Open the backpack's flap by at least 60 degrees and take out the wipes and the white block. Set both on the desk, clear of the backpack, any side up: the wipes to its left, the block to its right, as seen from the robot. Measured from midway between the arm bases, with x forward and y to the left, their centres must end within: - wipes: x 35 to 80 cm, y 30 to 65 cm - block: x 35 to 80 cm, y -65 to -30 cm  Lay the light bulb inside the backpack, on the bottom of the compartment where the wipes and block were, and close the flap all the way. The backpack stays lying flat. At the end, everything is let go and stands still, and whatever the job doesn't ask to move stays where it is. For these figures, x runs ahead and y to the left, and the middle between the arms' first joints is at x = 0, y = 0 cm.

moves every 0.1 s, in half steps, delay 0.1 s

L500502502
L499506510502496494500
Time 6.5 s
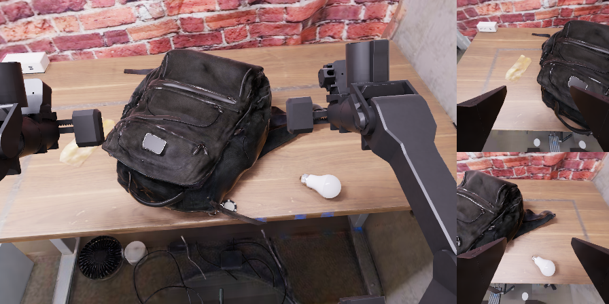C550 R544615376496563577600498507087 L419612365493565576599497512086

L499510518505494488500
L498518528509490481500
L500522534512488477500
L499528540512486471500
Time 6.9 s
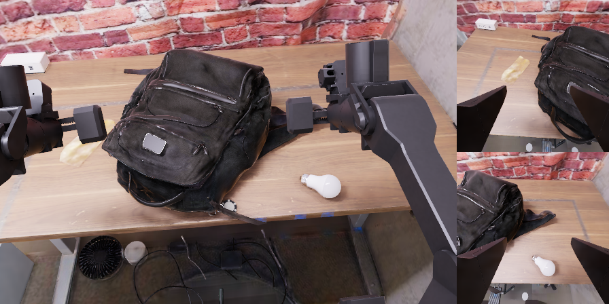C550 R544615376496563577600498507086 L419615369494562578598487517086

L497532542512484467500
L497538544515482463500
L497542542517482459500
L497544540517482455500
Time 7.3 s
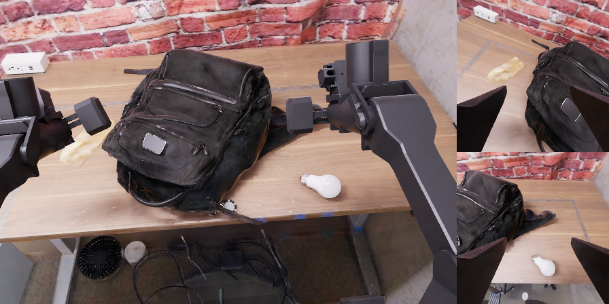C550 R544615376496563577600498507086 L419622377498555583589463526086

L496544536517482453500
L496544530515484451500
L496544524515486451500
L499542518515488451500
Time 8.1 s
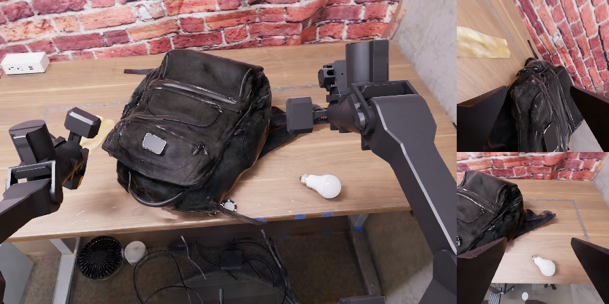C550 R544615376496563577600498507086 L418640385509534594539412528086

L505528490509496459500
L503524486509496463500
L505520486508498468500
L503516486506498472500
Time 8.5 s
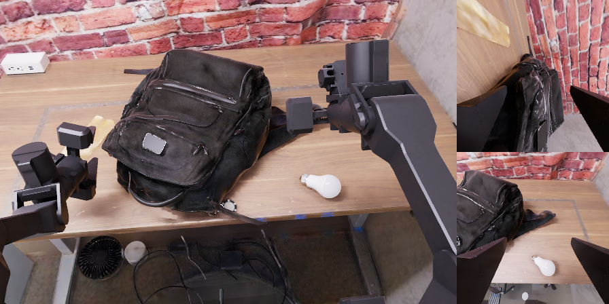C550 R544615376496563577600498507086 L419645383513524596512403523086

L503512486504500478500
L503508490503500484500
L500506494503500490500
hold
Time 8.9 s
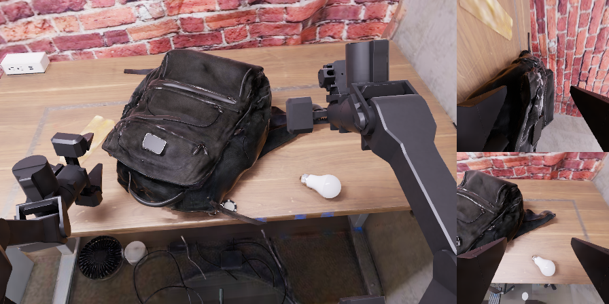C550 R544615376496563577600498507086 L420647381515519597498402520086

hold
hold
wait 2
L503502510
L506506523
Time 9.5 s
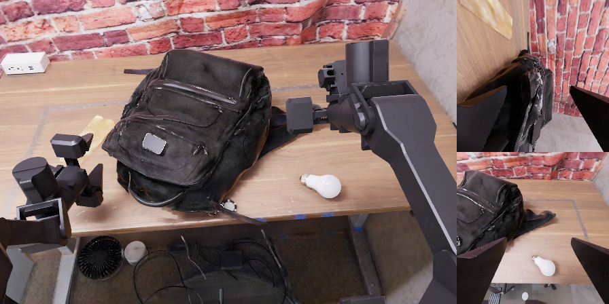C550 R544615376496563577600498507086 L420648381515519597497402519086

L508506529
L508506529
L508506529
L506508528
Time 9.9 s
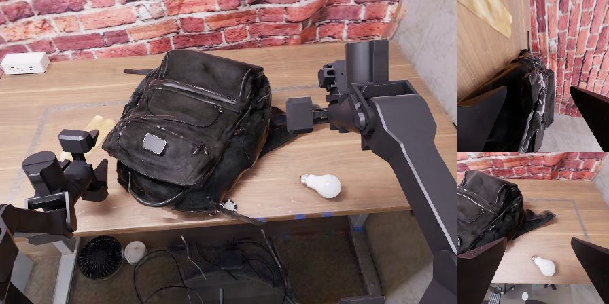C550 R544615376496563577600498507086 L421649385515519597498402519086

L506506528
L505506520
L505490514500502500500
L503478510
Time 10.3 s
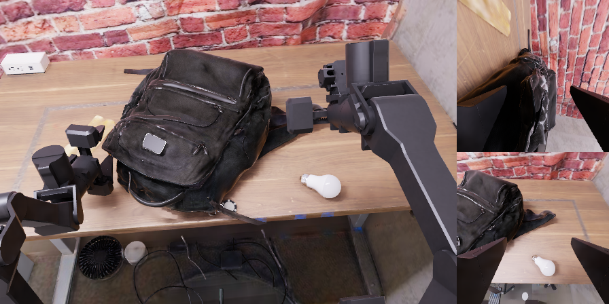C550 R544615376496563577600498507086 L423650391515519597498402520086

L503470512
L505472512
L505474510
L504472506
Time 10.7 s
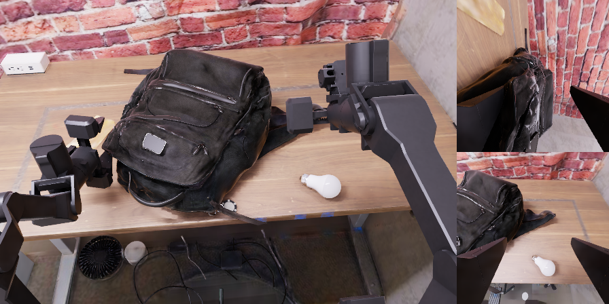C550 R544615376496563577600498507086 L424646393516519597498402520086

L502470504
L504468502
L504468502500502500500
L504468502
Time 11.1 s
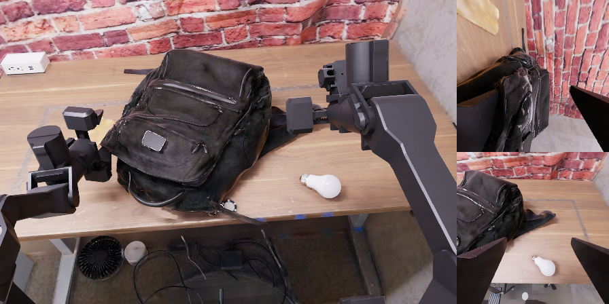C550 R544615376496563577600498507086 L424641394516520597498402520086

L504466504
L504466504
L502476502
L506478504502502500500
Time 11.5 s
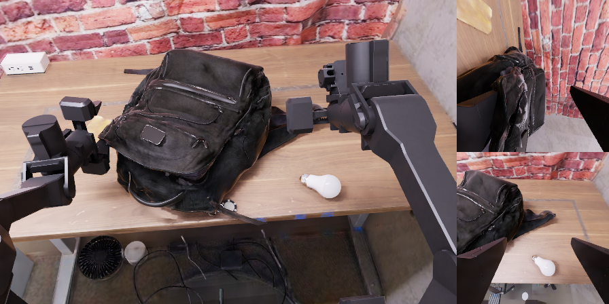C550 R544615376496563577600498507086 L424635395516520597498402521086

L508474507
L507468509
L507468509500502500500
L507470509
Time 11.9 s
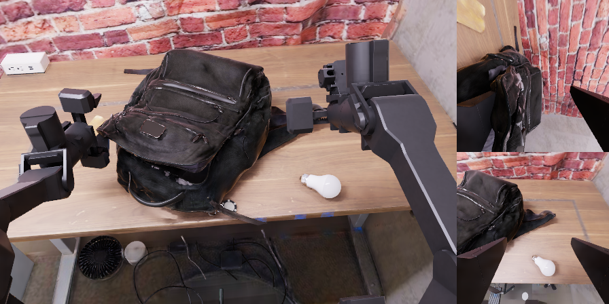C550 R544615376496563577600498507086 L425631396517520597498402520086

L509468509500504500500
L507470509
L506476506
L507480509
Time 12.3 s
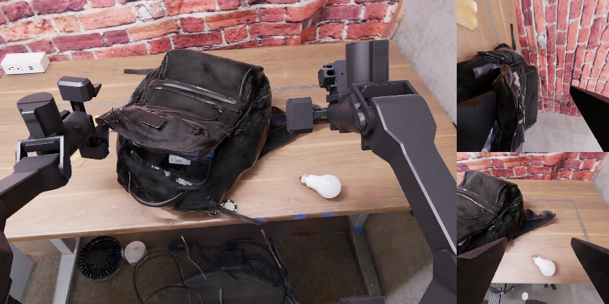C550 R544615376496563577600498507086 L427625398519520596499402521086

L509476513
L511470515502502500500
L511472515
L509474515500504500500
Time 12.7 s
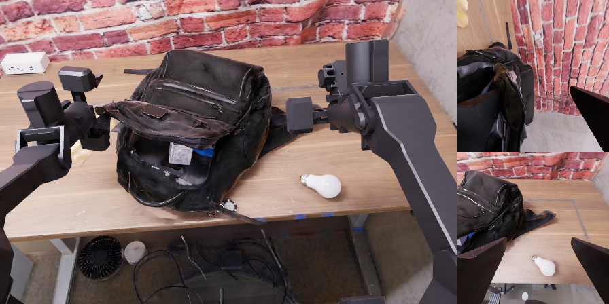C550 R544615376496563577600498507086 L428621400519520596499402520086

L509476515
L509474515
L507480511
L507484513502502498500
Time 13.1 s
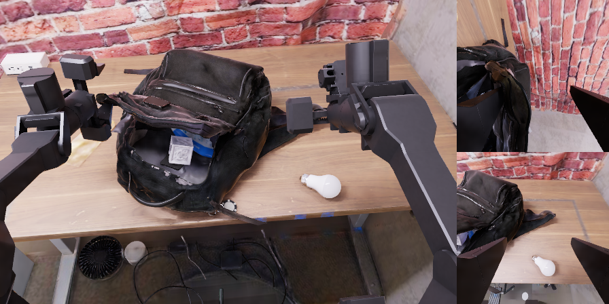C550 R544615376496563577600498507086 L430616403521520596499402521086

L511484519
L513482521502502500500
L511478521502502500500
L511480521502504500500
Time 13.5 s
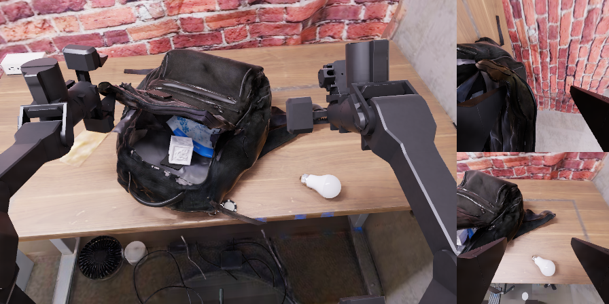C550 R544615376496563577600498507086 L432613407522519596499402519086

L510480523
L510480523502502500500
L509486515
L509492515502502498500
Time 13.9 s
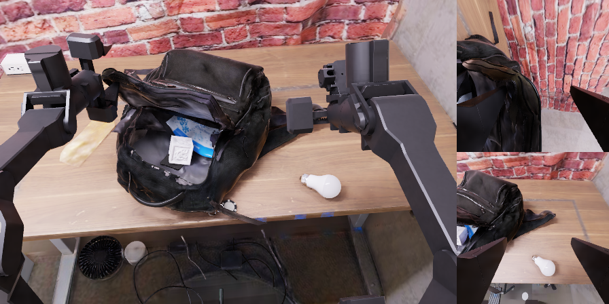C550 R544615376496563577600498507086 L434609411524518595500402518086

L511494521504502498500
L512492527504502498500
L512490527504502498500
L510490527504502498500
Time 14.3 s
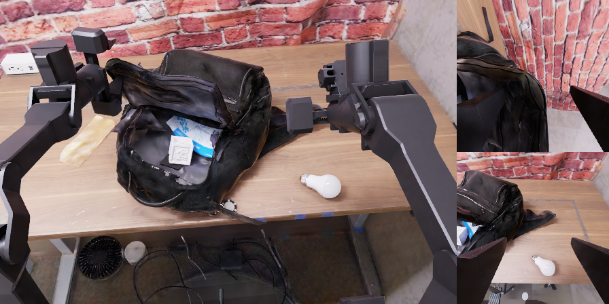C550 R544615376496563577600498507086 L436608416526515595499401516086

L510490527506502498500
L510492525
L509494519504502500500
L507498517504502498500
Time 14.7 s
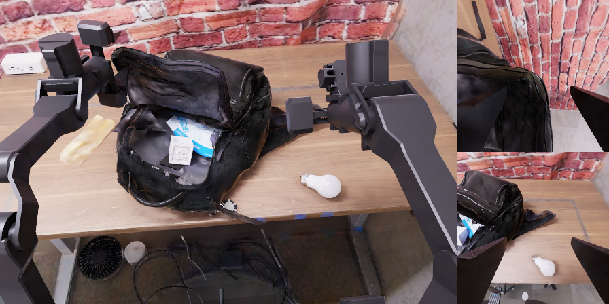C550 R544615376496563577600498507086 L438607421527512596498401513086

L505500518
L507498517504502498500
L507498517
L505500514504500498500
